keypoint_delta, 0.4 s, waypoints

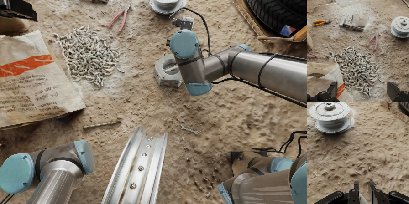R 131 614 449, 16 81 57, 97 -4 -23, 21. L -335 320 315, 1 86 51, 100 -1 -1, 88. Camera 770, 0 96 29, 100 0 0

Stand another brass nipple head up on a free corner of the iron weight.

R572608587481500497474501509 L500500500505500500496500500
